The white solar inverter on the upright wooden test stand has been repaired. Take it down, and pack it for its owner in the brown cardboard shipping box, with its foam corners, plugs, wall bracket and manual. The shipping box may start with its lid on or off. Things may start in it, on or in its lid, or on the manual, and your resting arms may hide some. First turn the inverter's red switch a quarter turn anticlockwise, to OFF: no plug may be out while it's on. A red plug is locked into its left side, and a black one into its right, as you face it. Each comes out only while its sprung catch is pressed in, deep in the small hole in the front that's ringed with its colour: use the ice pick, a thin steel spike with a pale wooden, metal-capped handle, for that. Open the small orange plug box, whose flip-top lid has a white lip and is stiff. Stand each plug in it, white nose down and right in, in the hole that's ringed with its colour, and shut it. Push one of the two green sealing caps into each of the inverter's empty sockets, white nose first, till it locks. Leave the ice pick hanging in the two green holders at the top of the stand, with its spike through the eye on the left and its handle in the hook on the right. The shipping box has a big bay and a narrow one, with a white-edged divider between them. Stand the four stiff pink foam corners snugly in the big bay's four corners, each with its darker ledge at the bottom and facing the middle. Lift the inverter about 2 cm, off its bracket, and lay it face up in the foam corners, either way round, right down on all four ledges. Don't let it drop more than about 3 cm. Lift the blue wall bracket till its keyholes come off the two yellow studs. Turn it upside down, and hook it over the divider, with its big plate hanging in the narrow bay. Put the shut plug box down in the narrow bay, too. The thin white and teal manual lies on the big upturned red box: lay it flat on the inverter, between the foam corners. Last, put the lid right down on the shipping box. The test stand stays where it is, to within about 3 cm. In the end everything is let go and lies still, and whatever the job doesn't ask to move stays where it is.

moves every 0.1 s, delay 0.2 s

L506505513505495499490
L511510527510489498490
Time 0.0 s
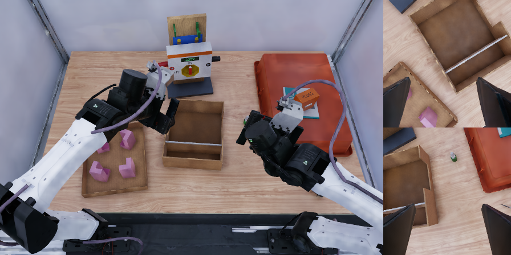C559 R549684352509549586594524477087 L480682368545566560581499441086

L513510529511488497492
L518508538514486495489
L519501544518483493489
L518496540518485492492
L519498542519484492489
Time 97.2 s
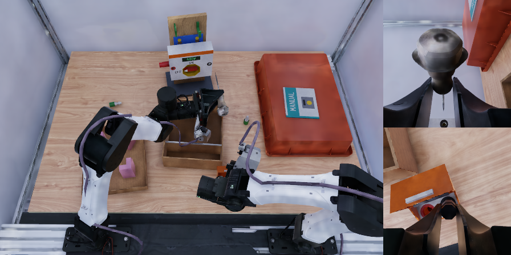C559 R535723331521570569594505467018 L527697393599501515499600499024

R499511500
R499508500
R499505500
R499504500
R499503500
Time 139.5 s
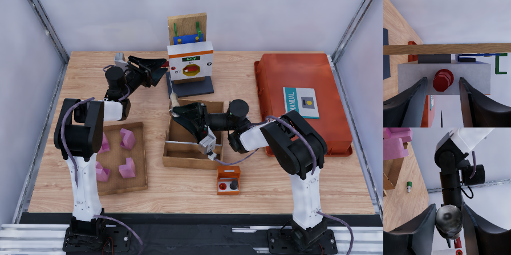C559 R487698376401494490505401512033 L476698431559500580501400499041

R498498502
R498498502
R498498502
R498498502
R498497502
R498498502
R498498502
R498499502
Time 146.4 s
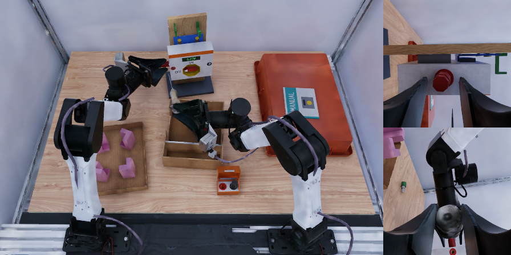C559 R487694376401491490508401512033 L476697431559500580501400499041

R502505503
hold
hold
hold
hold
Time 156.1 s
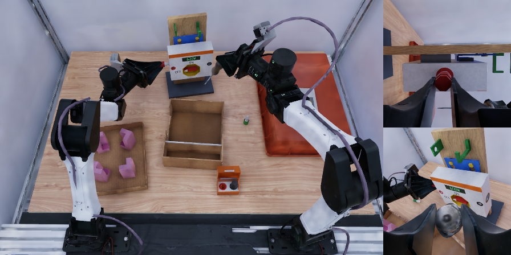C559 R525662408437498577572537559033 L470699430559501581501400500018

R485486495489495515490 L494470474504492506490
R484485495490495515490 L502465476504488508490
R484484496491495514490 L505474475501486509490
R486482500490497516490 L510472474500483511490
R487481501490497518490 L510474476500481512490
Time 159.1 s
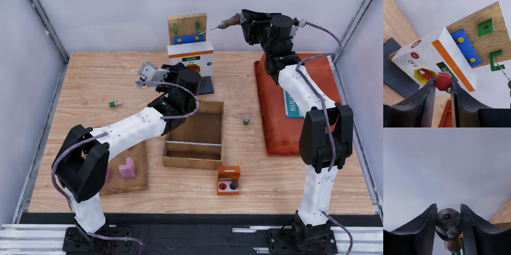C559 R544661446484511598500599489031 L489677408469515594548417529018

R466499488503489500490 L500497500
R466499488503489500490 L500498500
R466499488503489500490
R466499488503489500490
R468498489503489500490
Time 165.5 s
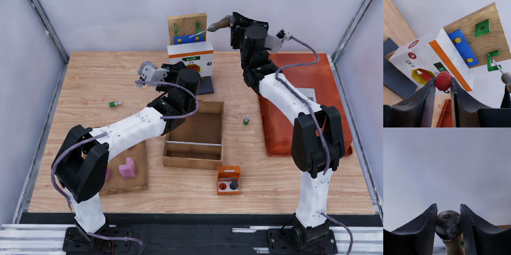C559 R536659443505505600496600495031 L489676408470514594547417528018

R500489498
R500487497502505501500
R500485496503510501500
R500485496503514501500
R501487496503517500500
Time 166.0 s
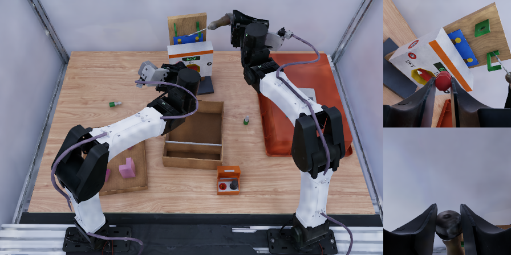C559 R536658442507505600496600495031 L489676408470514594547417528018

R505490497503519500500
R509496499502521500500
R510503502501517499500
R509509505499512499500
R507520507498508498500
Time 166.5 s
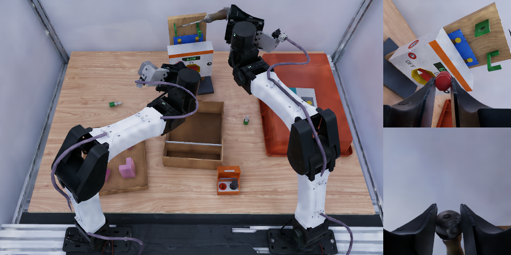C559 R534650439524499597494600502031 L489676408470514594547417528018

R504526509497505498500
R502529509498503498500
R501532509497502498500
R500534508497502498500
R499538508496502497500
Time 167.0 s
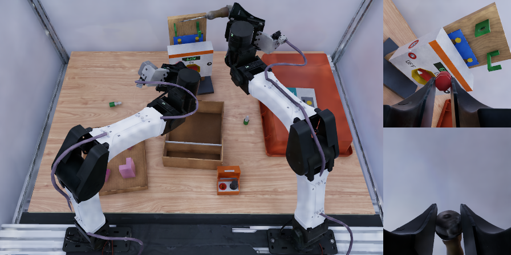C559 R535649438528498596494600504031 L489676408470514594547417528018

R500539508496502497500
R501539509496502497500
R501536509496502497500
R500533508496502497500
R499531508496502497500
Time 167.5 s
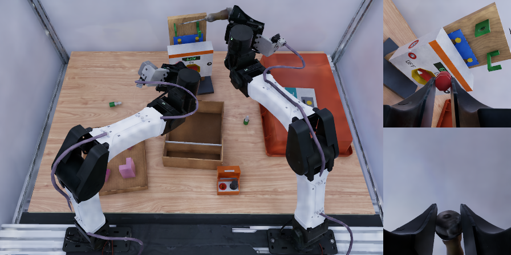C559 R536652438529498596494600504031 L489676408470514594547417528018

R500530507496502497500
R501531508495502497500
R501531508495502497500
R500530507495501497500
R499522504496501498500
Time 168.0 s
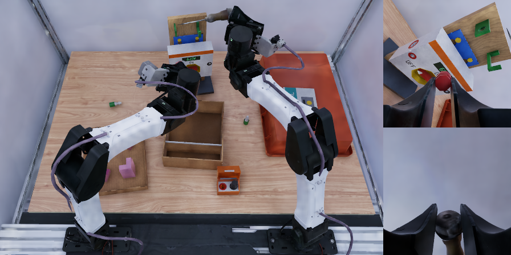C559 R535654439529498596494600504031 L489676408470514594547417528018

R500507501
R501494499
R502491499
R501491499
R500491499
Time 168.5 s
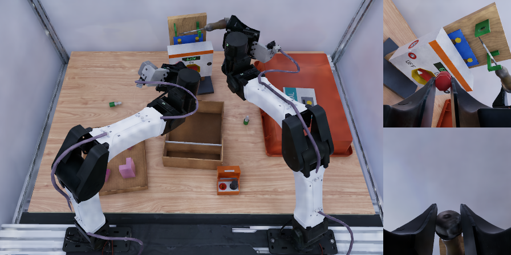C559 R535662441530502595497600499031 L489676408470514594547417528018

R500491499
R500491499
R501491499
R501491499
R501491499
R500493499 L493500496
R500496499 L485500492
R501495499 L479501489
R501495499 L477504488
R501495499502500501500 L479505492
R500495499 L486508496
R501495499 L490510496
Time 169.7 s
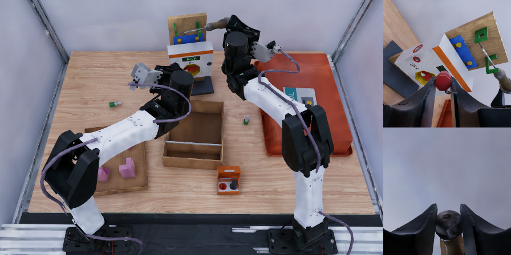C559 R535662441530502595497600499031 L483674405469514594546416528018

R501495499 L491510496
R501496499502501501500 L489509495
R501496499 L488506495
R501495499 L488505495
R501496499 L490506496
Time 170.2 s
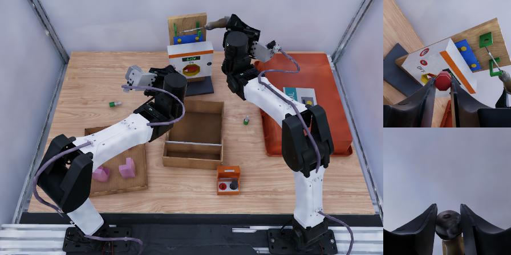C559 R535661441531500595496600501031 L480675403470515594547416528018

R500498499 L493508498
R500498499 L495509499
R500498499 L497510500
L497510500
L497509500
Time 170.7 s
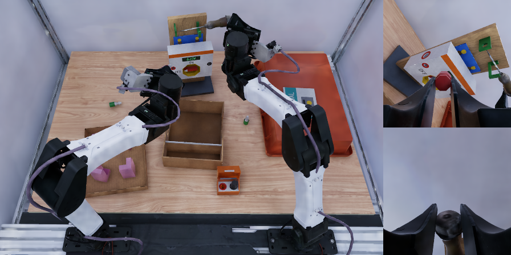C559 R536660441531500595496600502031 L479674402470514594546416528018

L497509500
L497508500
L498504500
hold
hold
hold
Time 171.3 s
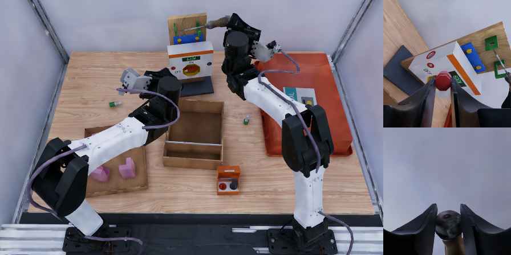C559 R536660441531500595496600502031 L478676402470515594547417528018

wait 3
R499499499
R497499498
R496500497
R494501496500501500500
R493501495
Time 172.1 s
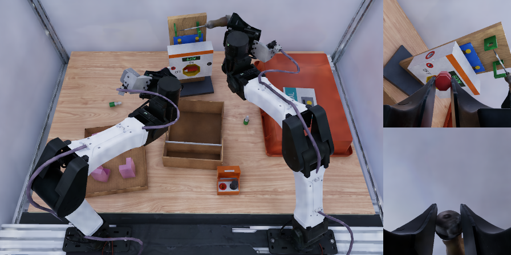C559 R536660440532499595495600502031 L478676402470514594547416528018

R492502495500501500500
R493502495
R494503495499502500500
R494504495
R493504495
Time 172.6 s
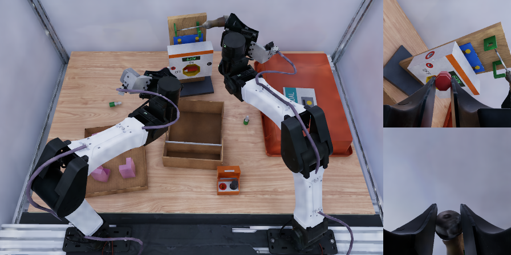C559 R534659439533499594495600503031 L478676402470514594547416528018

R494503496
R496503497
R496503498
R497503499
R497503499
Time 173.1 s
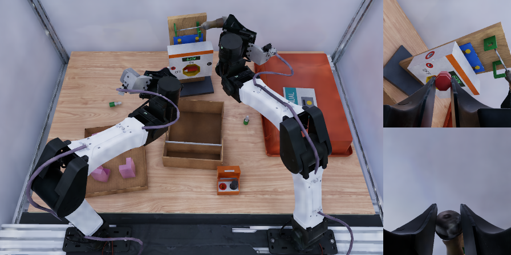C559 R533659438535499594495600503031 L478676402470514594547416528018

R497504499
R497503499
R497503499
R497503499
R498503499
R499503500
R499503500
R499503500
R500504500
R500503500
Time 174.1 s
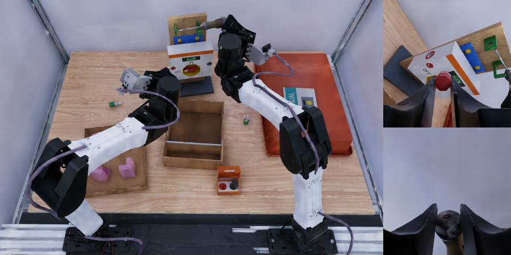C559 R532659437534499594495600502031 L478676402470515594547416528018

R500503500
R500503500
R500503500
R500503501
R500502501
R500502501
R500502501
hold
R500502501
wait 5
R496502503500499499500
R491503505499497499500
R488503506499496499500 L497503486498501501490
R486503507499496498500 L494506472496503503490
R485502508499496498500 L491509459494504505490
R487502508499496499500 L495503467496504503490
R484503507500496499500 L501505466495505504490
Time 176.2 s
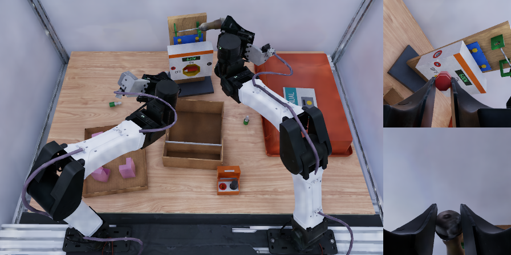C559 R531660437532500595496600501031 L474678396470517594550419531018

R483504506500497499500 L504513465493505506490
R480505505 L504522457490506509490
R483505505 L504517466492504508490
R484505505 L504515467492504508490
R486504505 L505518466491504509490
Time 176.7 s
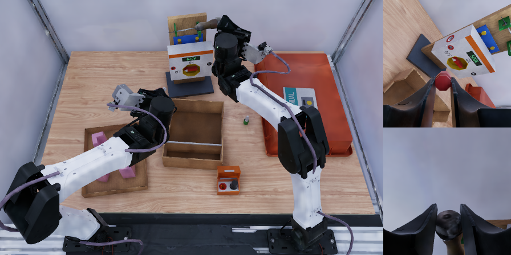C559 R526660437529501596496600500031 L475680382477522595557424531018

R485504505 L508523458489506511490
R487505505 L505519466491504509490
R491507505499500501500 L505519466491504510490
R495508505499501503500 L505521465490503512490
R498509506499501504500 L510523459489505513490
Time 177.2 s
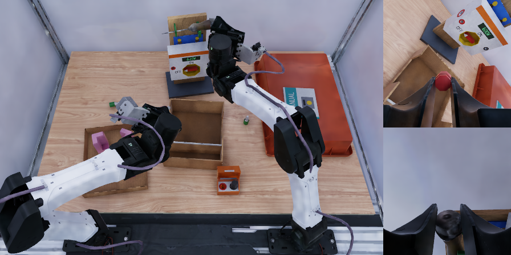C559 R522660437527501596496600500031 L478684370482529594565432533018

R498508506500501504500 L507516469492504510490
R498509506500501504500 L508511472493503510490
R498511506499501505500 L511510471493503510490
R498512506499501506500 L518511465492505511490
R498512506499501505500 L522515463490506513490
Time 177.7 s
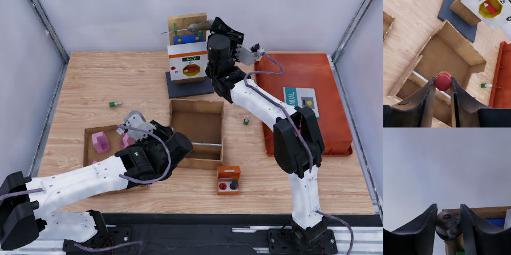C559 R522661437528502596493600500031 L482692357487539591575444535018

R498511506499501504500 L520518465490506515490
R498510506 L520517467490505514490
R498509506500501501526 L522518467489506514490
R498508506500501501526 L525519467488507514490
R498508506500501500521 L526518469488507513490
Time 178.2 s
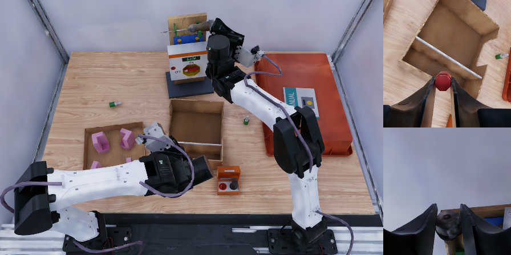C559 R522662437528504596488599499035 L492698344490549587586460533018

R500507501 L530519470488508513490
R503506495 L532519472488508514490
R506502490 L534519473488508514490
R510502482 L537519478488508514490
R513498476 L538519482489508514490
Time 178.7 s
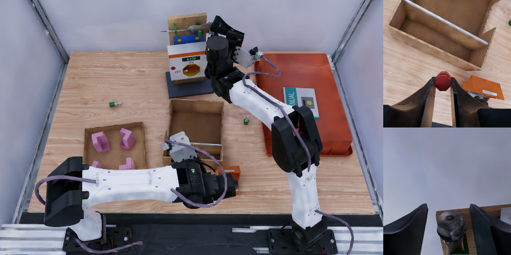C559 R522665438528505596488599499056 L505704335492559580593475528018

R515487471 L539518485489509514490
R519482464501499498500 L538520490490509514490
R522479458501498497500 L536522493491509513490
R521479463501498496500 L526518495493507512490
R520475467500495493500 L513520496495506510490
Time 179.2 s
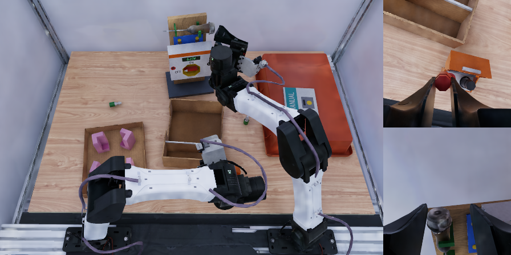C559 R527668429527507596490599495056 L521710332491568573596487524018

R517477473499492490500 L503520496497504508490
R516486475497491487500 L499520496499503506490
R513493482496493489500 L499519497499502505490
R513496485495494489500 L498517497499502505490
R510502486494495489500 L499513498500502505490
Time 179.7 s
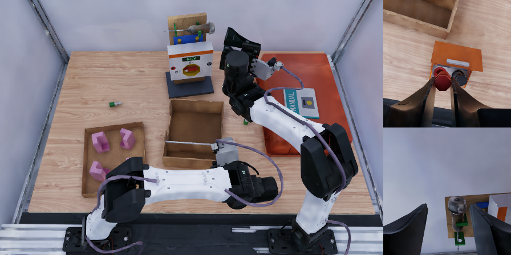C559 R532658419521504598496600497056 L525715331491570571598492520018

R510506485493495488500 L499512497500502505490
R511504485494495489500 L499511498500502505490
R511502486495496490500 L498511498500501505490
R511502487495496491500 L498510499500501505490
R511504488495496491500 L498507499500501504490
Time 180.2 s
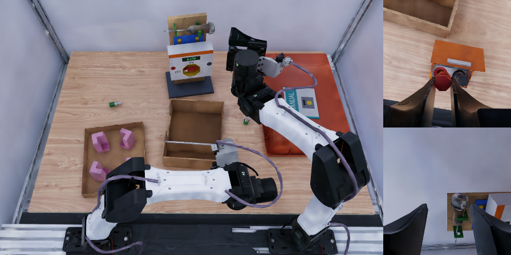C559 R533656416516505599503600494056 L525716331491570571598493520018

R510505488495496491500 L498502499
R510507490496497492500 L499498500
R508508492496498494500 L499497500
R506508493497499495500 L499497500
R506508494497499495500 L499497500
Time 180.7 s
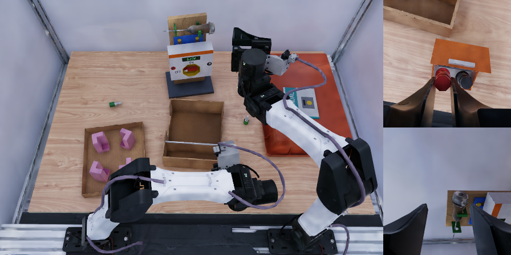C559 R535654414513506599508599493056 L525719331489570570598496519018

R507507494497500496500 L499498500
R507507494497500496500 L500498500
R506505495498500497500 L500498500
R505502497 L500498500
R502501499 L501498500
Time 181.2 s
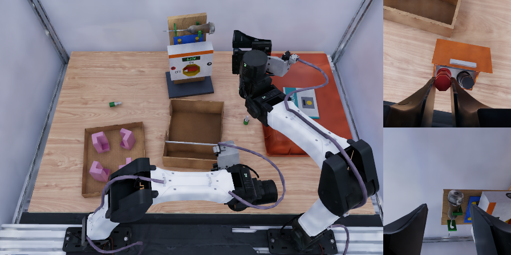C559 R536656413513508599511599491056 L524719331489570570598497519018

L501498500
L501498500
L501498500
L501498500
L502500499500499500490
L502503499500499502490
L503505499
L503508500
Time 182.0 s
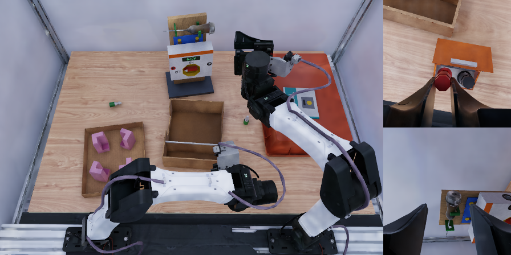C559 R536656412513508599512599491056 L524719331488570570598498519018

L502511500
L502511501
L502514501
L502517501
L502518501
L502520501
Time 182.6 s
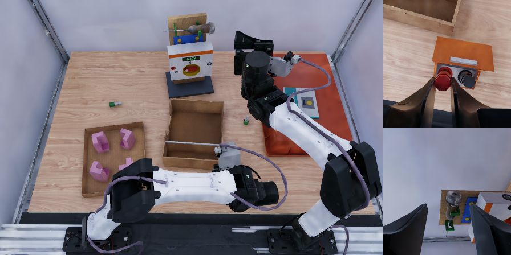C559 R536656412513508599512599491056 L524720330488570570598499519018

L502519501
L502520501
L502517501
L502514501
L501512501
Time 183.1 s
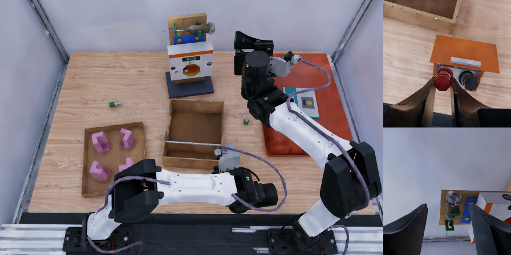C559 R536656412513508599512599491056 L524723330487570570598499519018

L501511501
L501511501
L501511501
L501510501
L500507500
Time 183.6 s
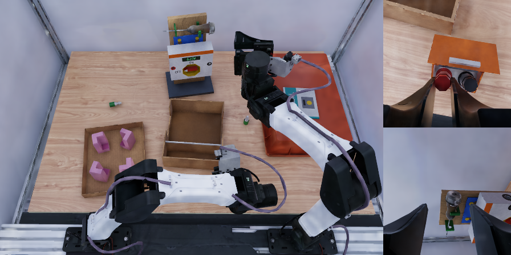C559 R536656412513508599512599491056 L525724330487570570598499519018

L501502500
hold
L500498501
hold
hold
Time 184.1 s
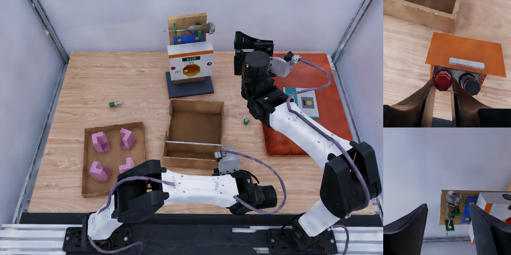C559 R536656412513508599512599491056 L525727330487570570598499520018

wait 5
R514495498498498493500 L500498500500500500514
R527490496496496486500 L500498500500500500508
R540485494495495480500 L501490497500500499507
R546478489494493477500 L501482493
R541472486495492477500 L502468489
R533473485495490477500 L504455485
R524475488496491480500 L504452485
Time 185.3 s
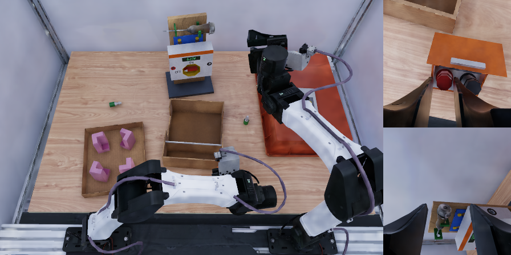C559 R551655413513511599529595486056 L525725330486570570598499520026

R512479490498492486500 L502455500501504500500
R504481490499494491500 L500460515503506502500
R499482491501495495500 L502460528504509502500
R500479492502497497500 L502463526504508501500
R501476492503498498500 L507465533505510499505
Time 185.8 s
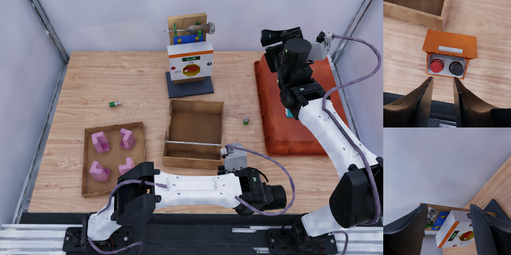C559 R556655412508516598544588482056 L528713329490569572599499515026

R502476493503499498500 L512469537505513498505
R502476493504499499500 L518472543506516497500
R503482495503499500500 L516476538506514497500
R502494498 L516482538506515497500
R501503501 L519486538507516497500
